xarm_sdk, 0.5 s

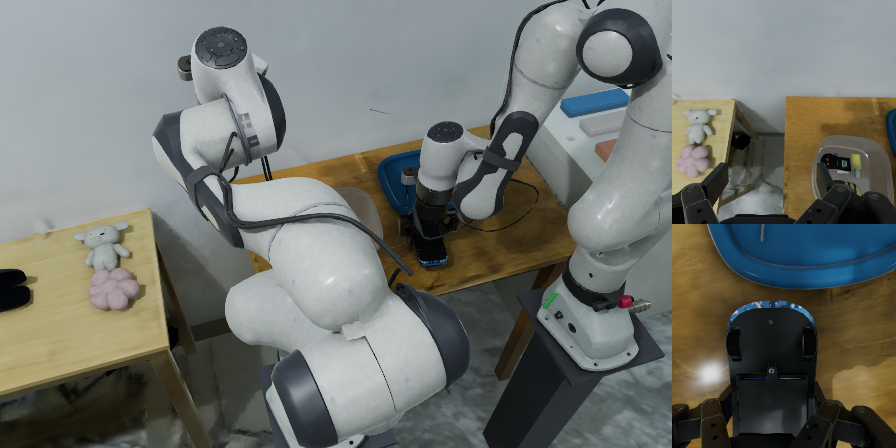R 280 -64 27, 0 -2 -100, -19 -98 2, 71. L 354 361 413, 50 0 -87, 2 -100 1, 87. Camera -513 416 1164, 61 -19 -77, -30 -95 0
right.set_servo_cartesian([280.2, -64.0, 26.8, 179.1, -0.2, -10.7])
right.set_gripper_position(687)
left.set_servo_cartesian([354.3, 361.1, 413.1, 179.4, -30.0, 1.2])
left.set_gripper_position(844)

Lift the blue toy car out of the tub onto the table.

right.set_servo_cartesian([282.3, -55.9, 20.9, 180.0, 0.2, -10.4])
right.set_gripper_position(850)
left.set_gripper_position(850)
